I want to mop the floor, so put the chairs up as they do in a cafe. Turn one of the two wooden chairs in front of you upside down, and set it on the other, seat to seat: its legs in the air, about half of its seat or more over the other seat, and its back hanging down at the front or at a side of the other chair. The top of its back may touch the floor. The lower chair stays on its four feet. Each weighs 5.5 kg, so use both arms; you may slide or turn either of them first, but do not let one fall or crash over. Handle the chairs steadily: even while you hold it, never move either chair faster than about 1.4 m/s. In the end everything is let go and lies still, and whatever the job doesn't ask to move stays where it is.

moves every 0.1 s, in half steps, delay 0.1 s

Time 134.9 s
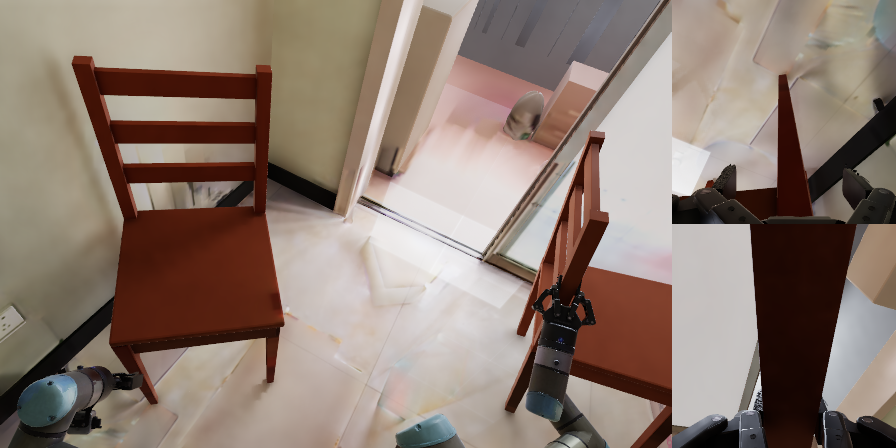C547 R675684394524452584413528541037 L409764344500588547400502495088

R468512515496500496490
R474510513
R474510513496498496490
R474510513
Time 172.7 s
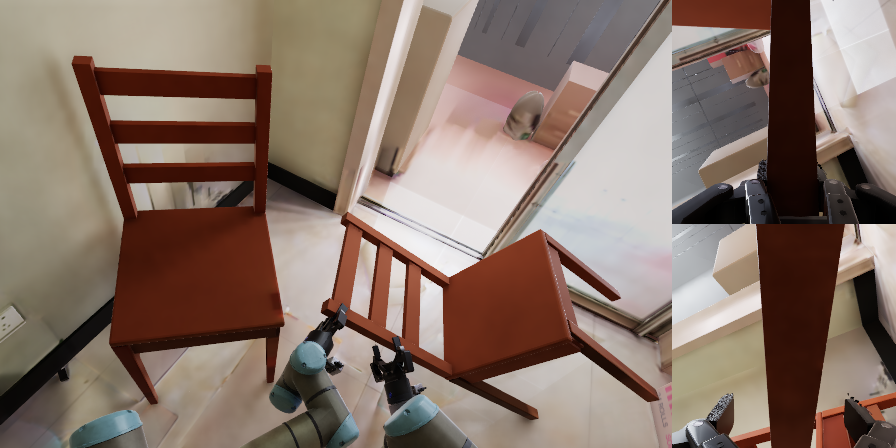C547 R581777390472477593455589508087 L545760402544517588456590505037

R500500500 L502494500
L502494500
L502494500
L502494500
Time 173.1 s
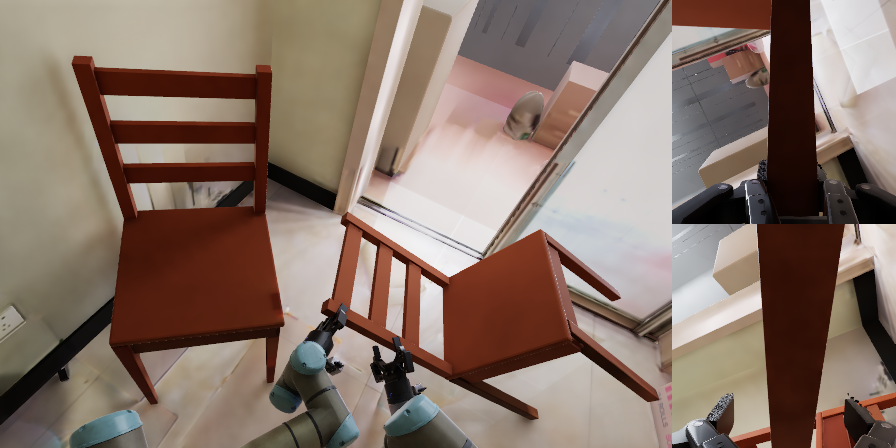C547 R581777390471477593455589508087 L545760402544517588456590505037

L502494500
L502494500
L502494500
L502494500
L502494500
L502494500
L502494500
R511506471 L502494500
R520512444 L502494500
R565512425492514495500 L502494500
R598506431485524488500 L502494500
R641488445482534484500 L502494500
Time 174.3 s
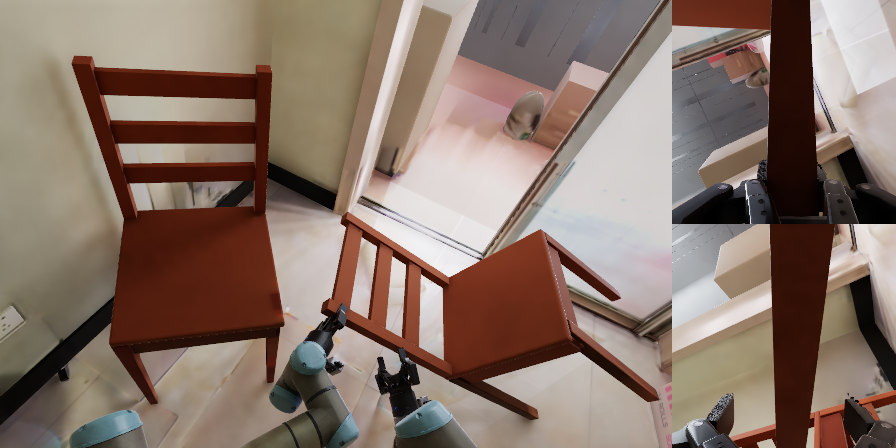C547 R590779379478482596458590507087 L545760402544517588456590505037

R658476459484534482500 L502494500
R666464472488532483500 L502494500
R666460474490530483500 L502494500
R666454476492526485500 L502494500
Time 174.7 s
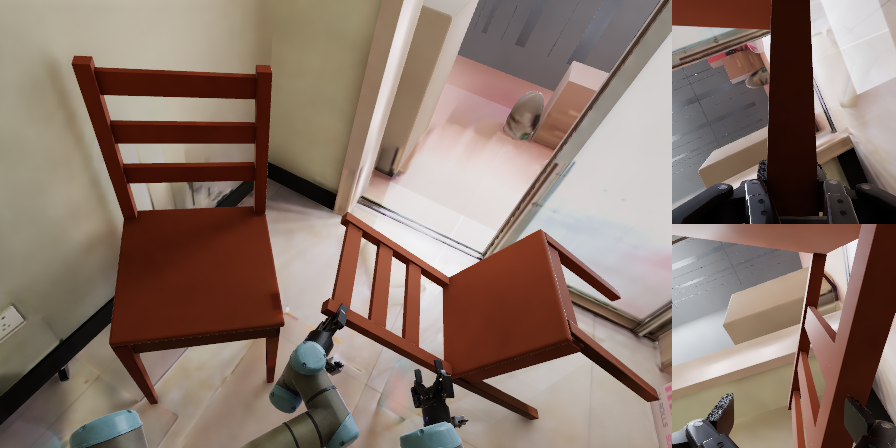C547 R619774373496492600469595507087 L545760402544517588456590505037

R666450476492524485500 L502494500
R664448474494522485500 L502494500
R662448472492522483500 L502494500
R663446468492522485500 L502494500
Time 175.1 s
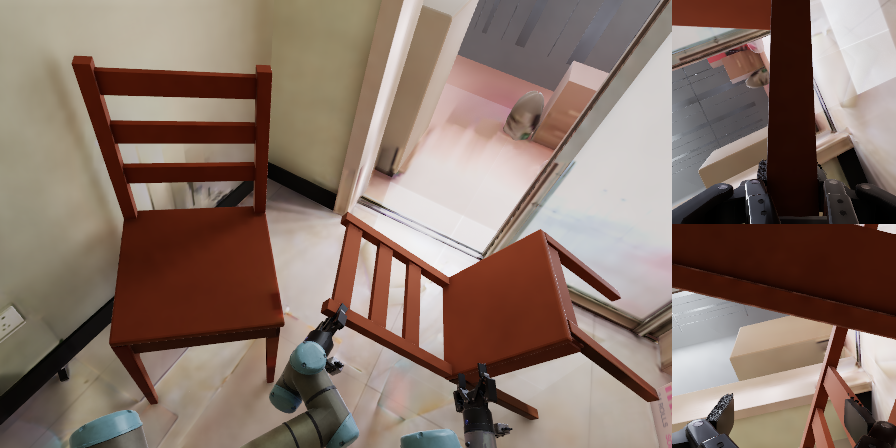C547 R649765368510496599479598506087 L545760402544517588456590505037

R661444468490522485500 L502494500
R661444466490522485500 L502494500
R659444466488522485500 L502494500
R661444466486522484500 L502494500
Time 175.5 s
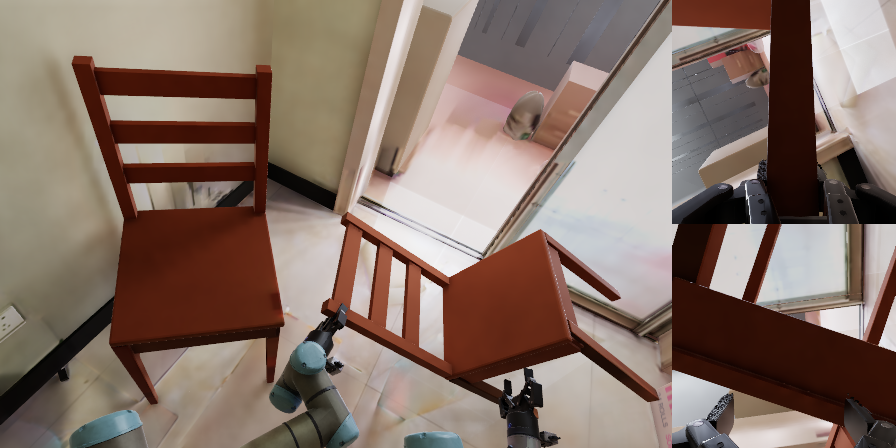C547 R678755362523501597488599501087 L545760402544517588456590505037

R661442468483520486500 L502494500
R654446475481518486500 L502494500
R645452482481516488500 L502494500
R619462495481514490500 L502494500
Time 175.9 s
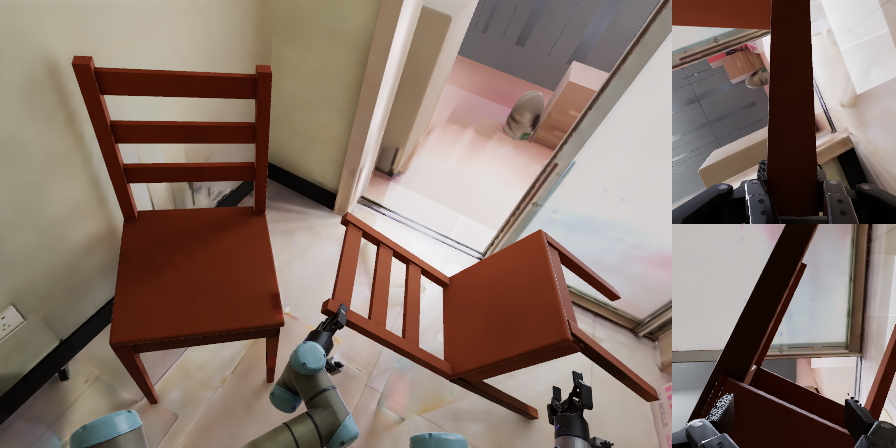C547 R705745357535509593497600491087 L545760402544517588456590505037

R598470503483512492500 L502494500
R552484506488506497500 L502494500
R522496504 L502494500
R500502502 L502494500
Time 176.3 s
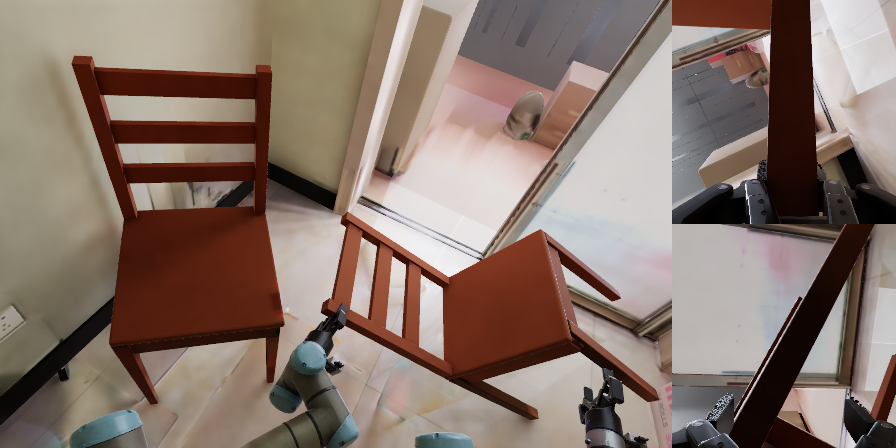C547 R718741357540515590499599484087 L545760402544517588456590505037

L502494500
L502494500
L502494500
L502494500
L502494500
L502496500500502498463
L502496500
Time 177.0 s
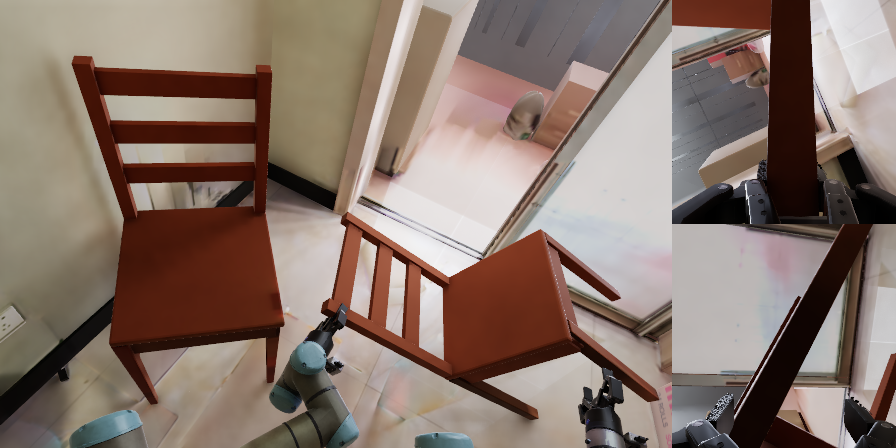C547 R718741358540515590499599484087 L545760402544517588456590505037

L500498500
L500500498
L498504498
L496506498500500496490
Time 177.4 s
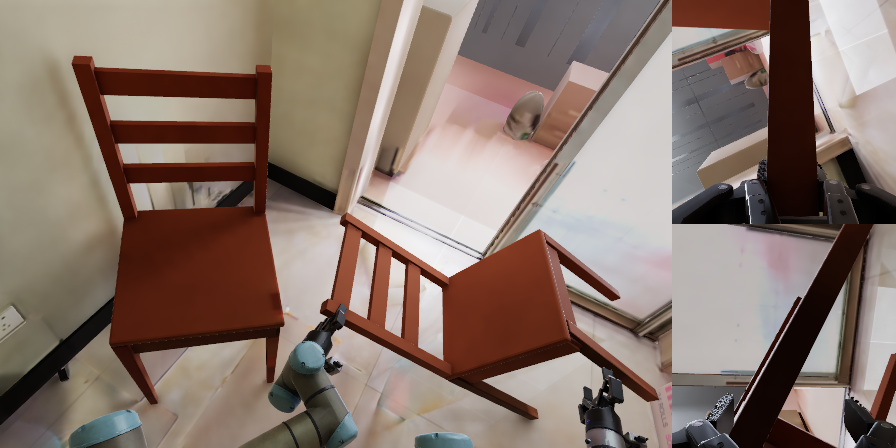C547 R718741358540515590499599484087 L544762402544518588456590504037

L494512495
L492514495501500494490
L493516493501500494490
L493516493501500494490
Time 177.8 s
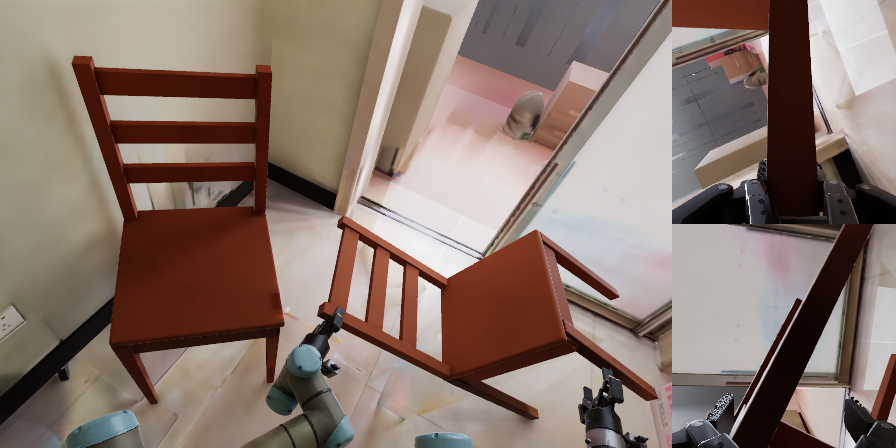C547 R718741358540515590499599484087 L542766402544517588457590504037

L493514493501500494490
L493514493501500494490
L493514493501500494490
L493516493501500494490
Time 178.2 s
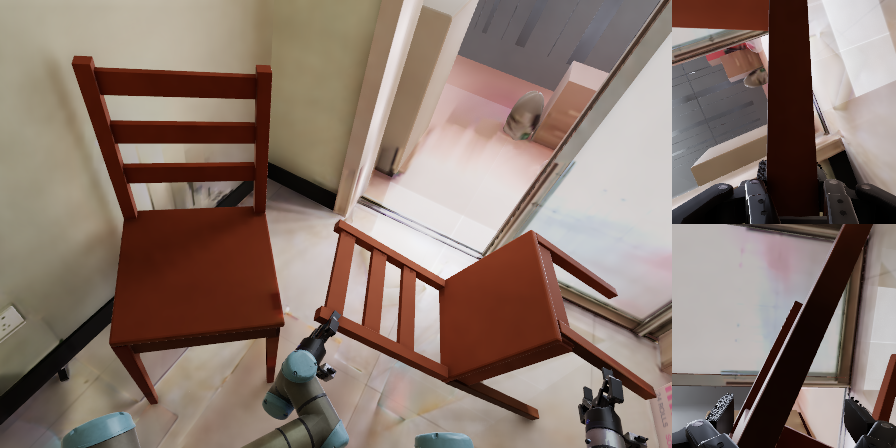C547 R718741358540515590499599484087 L541770401544517588459591503037

L493514493501500494490
L495514491501498494490
L495514491501498492490
L495514491501498492490
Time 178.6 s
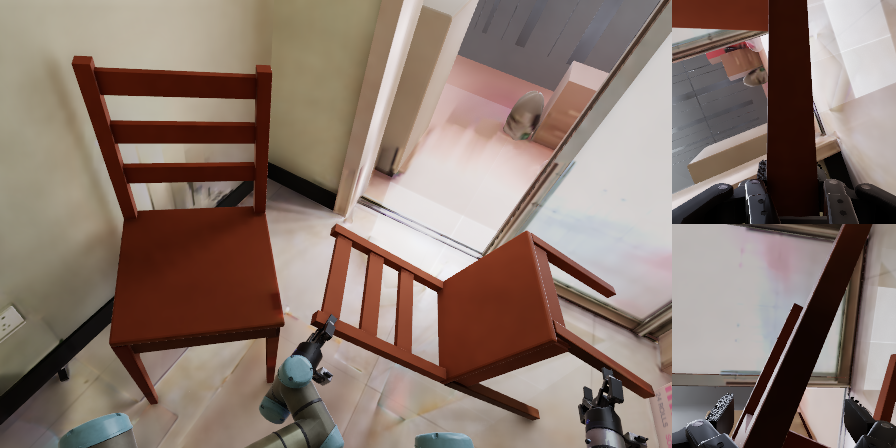C547 R718741358540515590499599484087 L539775400543516589461592502037

L495514491501500492490
L495512491501500494490
L495514489
L495514491501500494490
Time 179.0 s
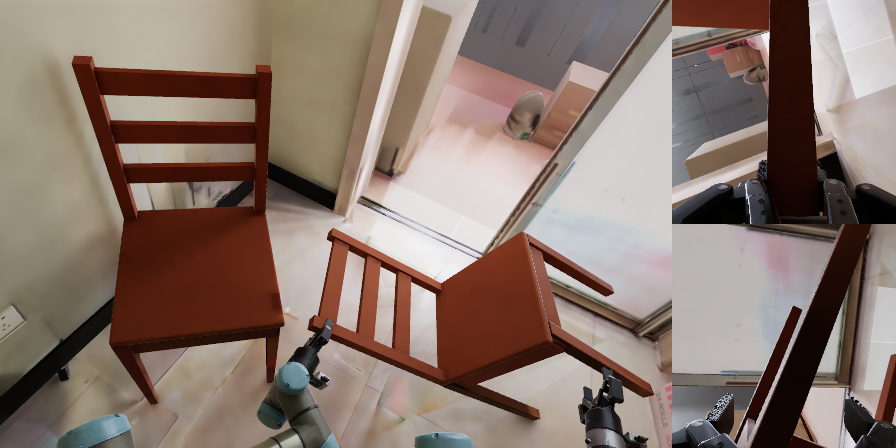C547 R718741358540515590499599484087 L538780398543515589463593502037

L495514491503500494490
L495514491501500492490
L497512490501500494490
L497514490501498494490
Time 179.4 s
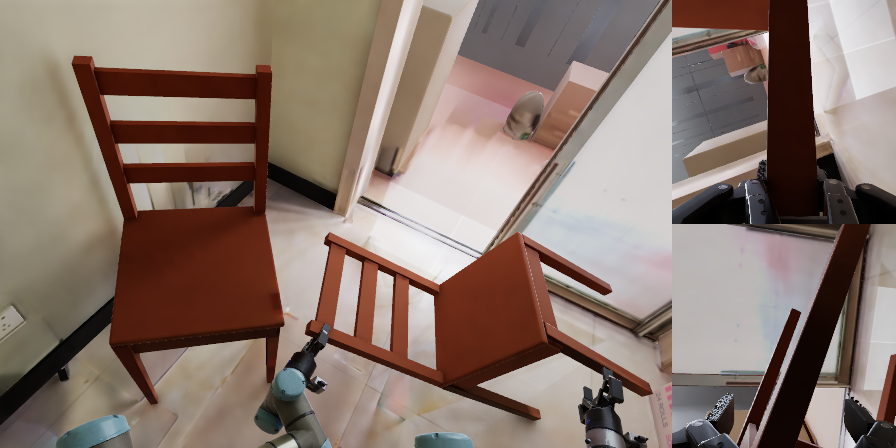C547 R718741358540515590499599484087 L536785397543515589465594501037

L497514490503498494490
L495516489503498494490
L497514490501500494490
L497514490501500494490
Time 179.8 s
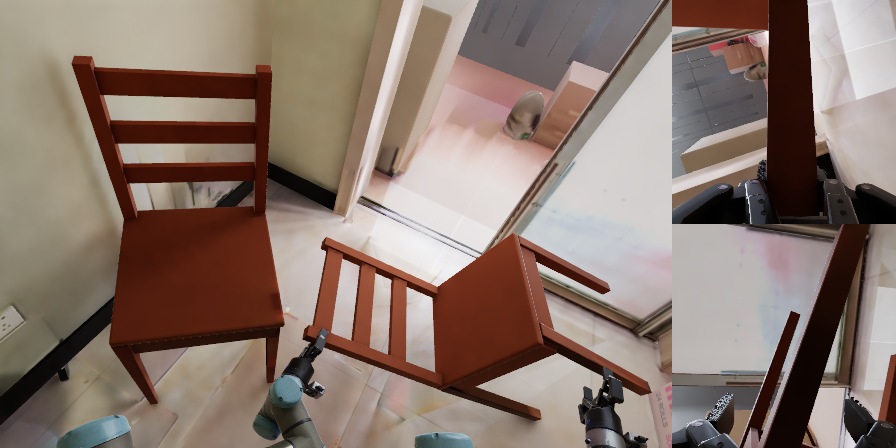C547 R718741358540515590499599484087 L535789395542514590467594501037

L497514490501500492490
L497514490501500492490
L497514490501498494490
L497514490501498494490
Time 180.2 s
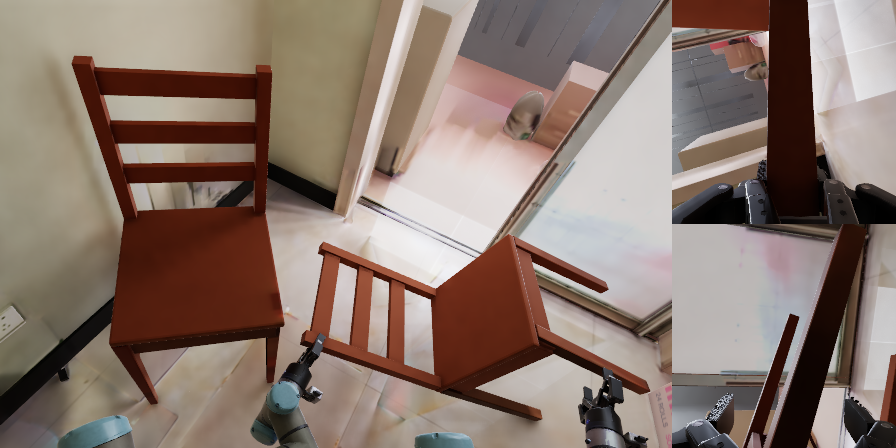C547 R718741358540515590499599484087 L534794393542513590470595500037

L497516490501498494490
L497518492501500494490
L498508496
L498506496
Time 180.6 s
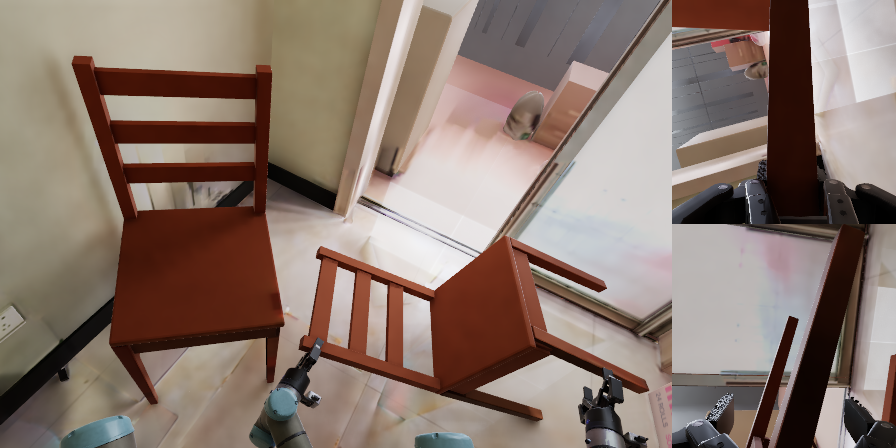C547 R718741358540515590499599484087 L533798392542512590472596500037

L501506494500498496490
L499508494
L501508494501498494490
L501508494
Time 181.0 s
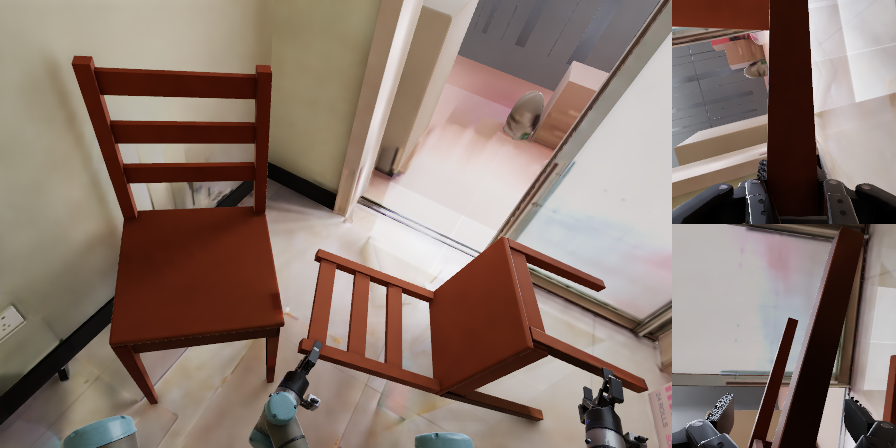C547 R718741358540515590499599484087 L533800391541512590473596500037

L501508494
L500502496
L502502496
L502504496500500496490
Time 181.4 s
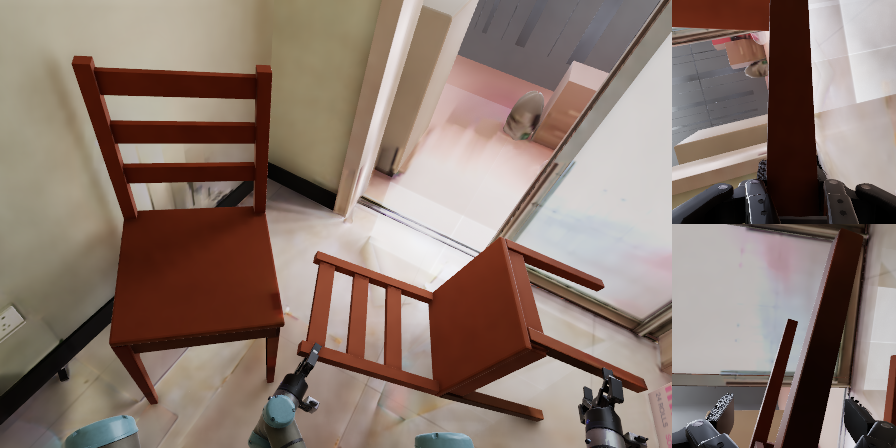C547 R718741358540515590499599484087 L532802390542512590474596500037

L500504496
L502502496
L502500496502498496490
L502500496
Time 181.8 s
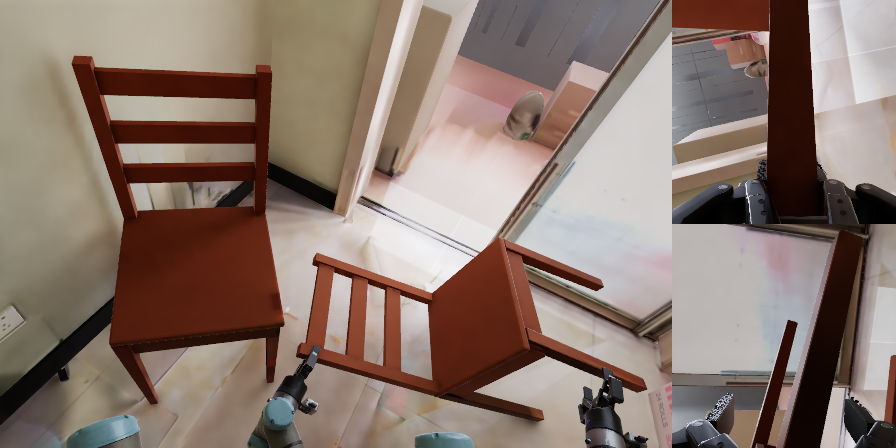C547 R718741358540515590499599484087 L532804389541512590474597499037

L502500496
L504496496
L504492496503500494490
L504494498
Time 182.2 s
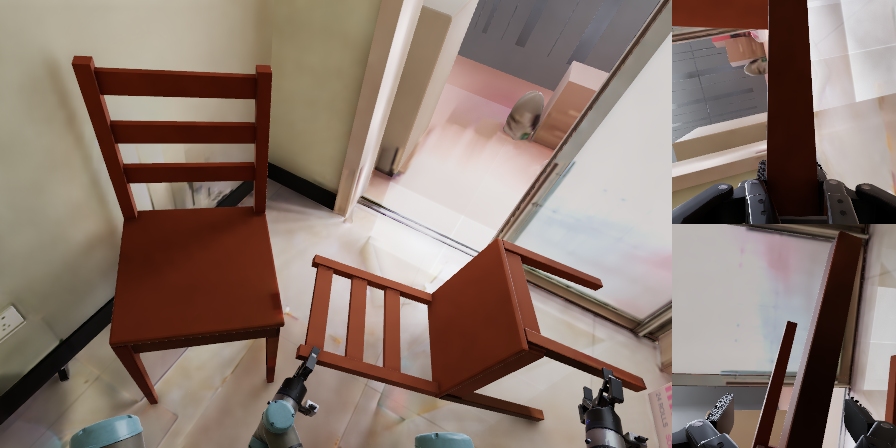C547 R718741358540515590499599484087 L532806389540511591475597499037

L504496498
L504494498
L502496498
L502496496
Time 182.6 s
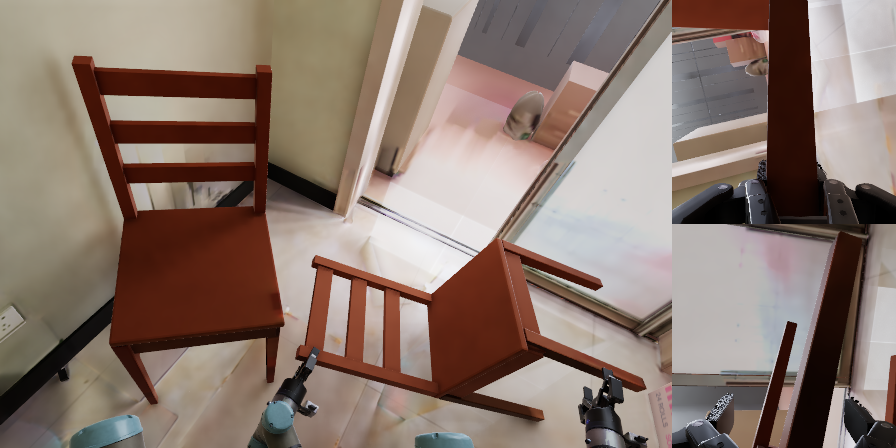C547 R718741358540515590499599484087 L532806388541511591475597500037

L502496498
L502496498500500496490
L502496498
L502498498
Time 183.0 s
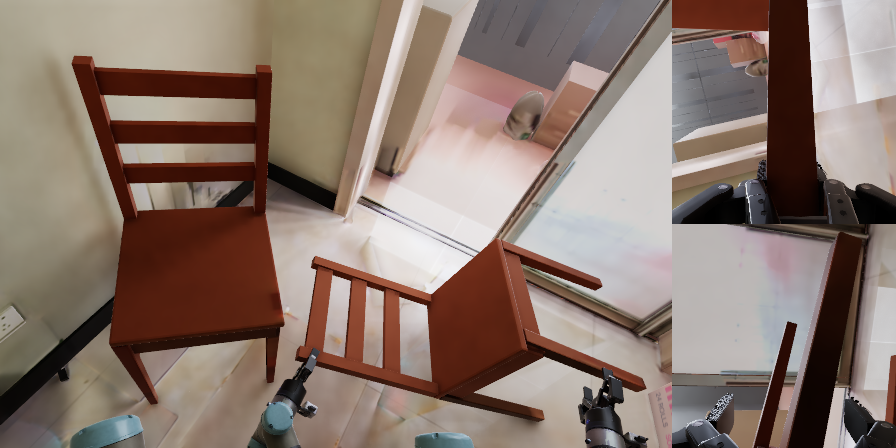C547 R718741358540515590499599484087 L532807388541511591476597499037

L502496498
L504496500
L504494500
L504494500
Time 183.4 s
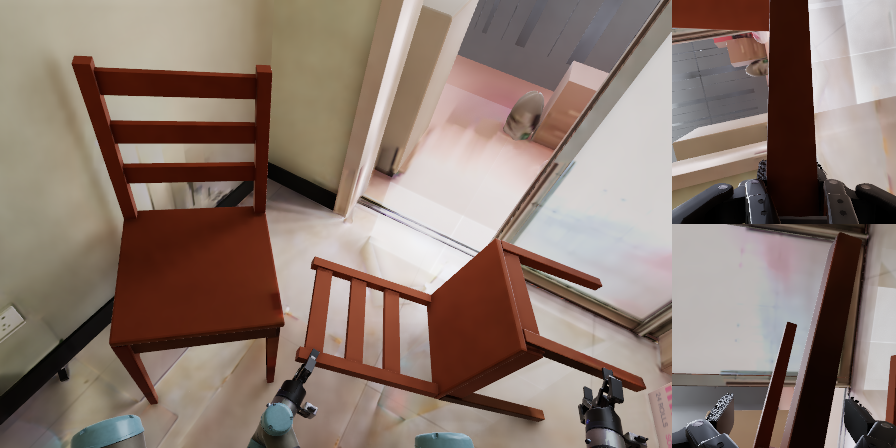C547 R718741358540515590499599484087 L532808388541511591476597499037

L504492498
L504492500
L504492500
L504492500
L504492500
L504492500
L504492500
L504492500
L504492500
L504492500
L504492500
L502494500
L502496500
L500502500500500496490
L500506500
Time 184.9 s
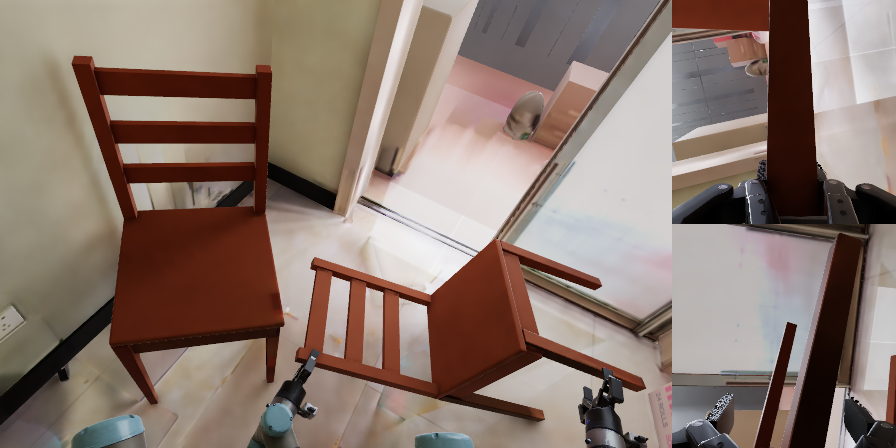C547 R718741358540515590499599484087 L532808387541511591476597499037

L498512500501498494490
L498514500501498494490
L498520498501500494490
L498520498501500494490
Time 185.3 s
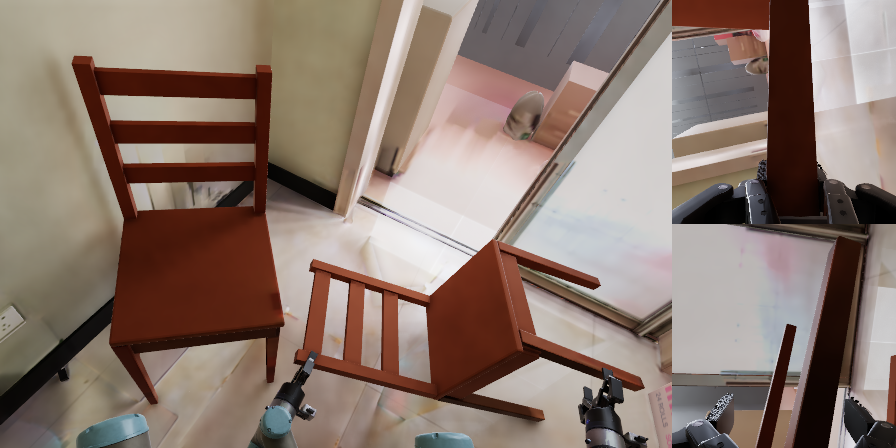C547 R718741358540515590499599484087 L531812387540510591478598499037

L498522498501500494490
L498520500501500494490
L498520498501500494490
L498520498501500494490
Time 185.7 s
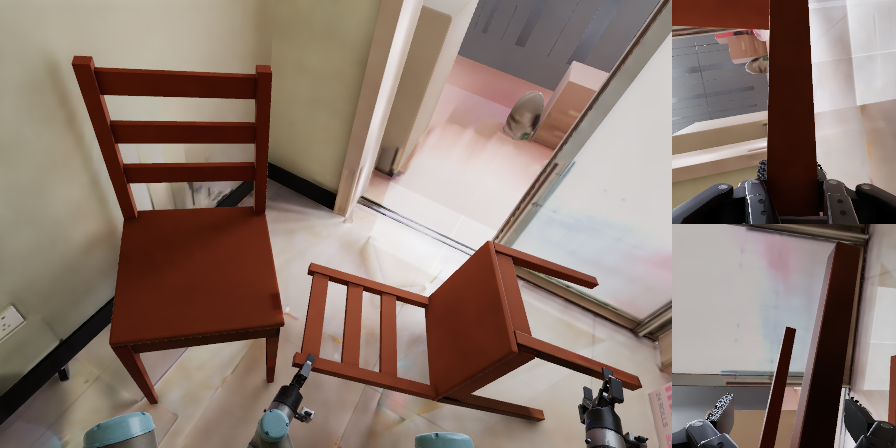C547 R718741358540515590499599484087 L530817387540509591480598499037

L498522498501500494490
L498522500501500494490
L498522500501500494490
L498520500501500494490
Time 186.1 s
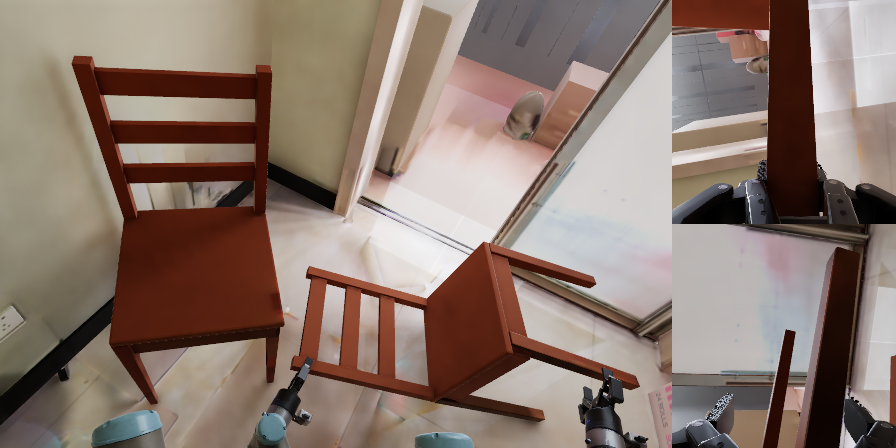C547 R718741358540515590499599484087 L529823387540509591483598498037

L500522498499500492490
L500522498499500492490
L500522498499500494490
L500520498501500494490
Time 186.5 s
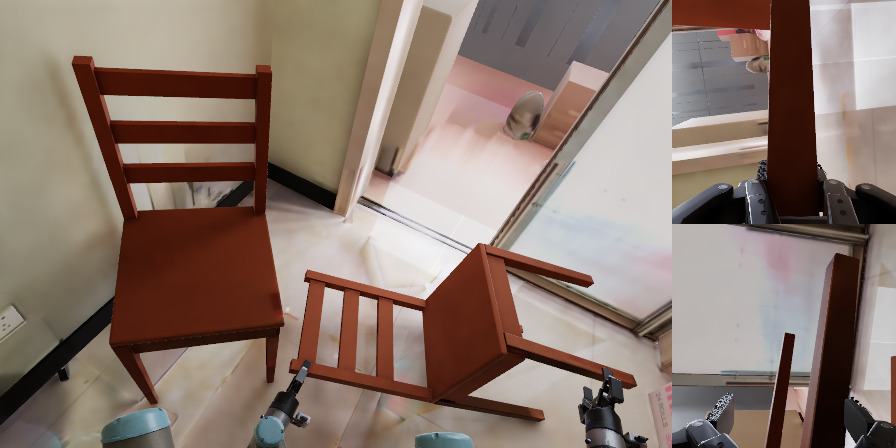C547 R718741358540515590499599484087 L528828386540509591486599497037

L500510498
L500510498
L500508500500500496490
L500512500
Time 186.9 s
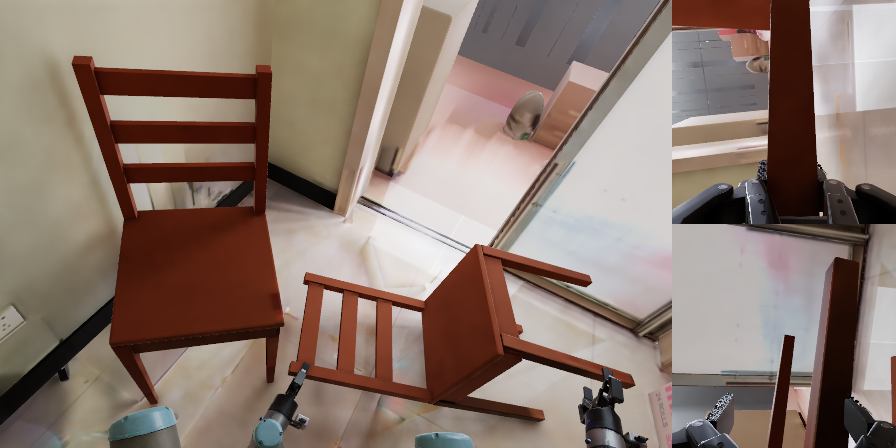C547 R718741358540515590499599484087 L528831386541508591487599497037

L500512500499500494490
L502510500
L502510500
L502504500
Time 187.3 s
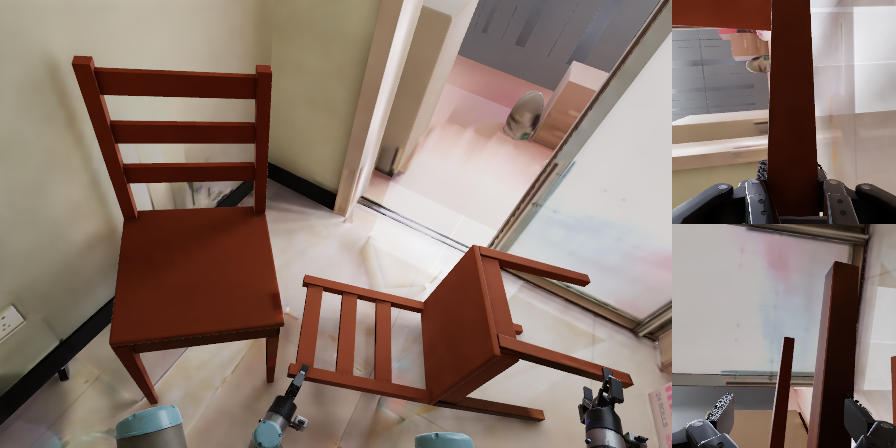C547 R718741358540515590499599484087 L527835386541508591489599496037

L502504500
L502504500500500496490
L502506500
L502504500
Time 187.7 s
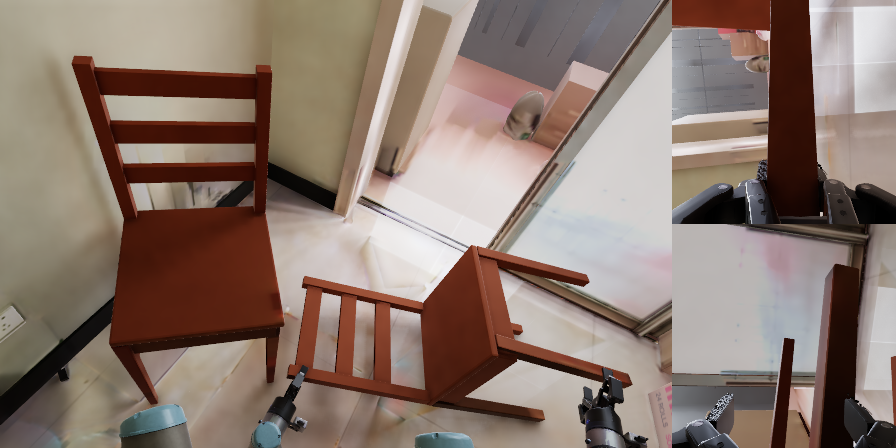C547 R718741358540515590499599484087 L527837385541508591489599496037

hold
L502500500500500496490
L502500500
L502502500
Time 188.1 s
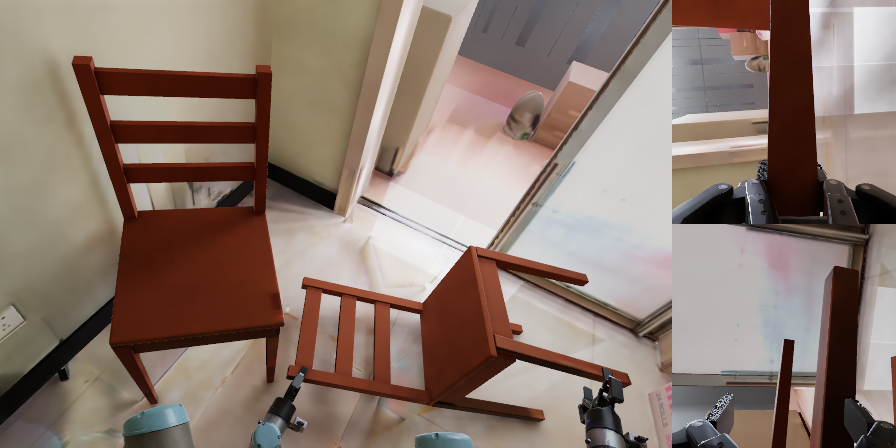C547 R718741358540515590499599484087 L527838385541508591490599495037

L502500500
L502500500500500496490
hold
L502498500
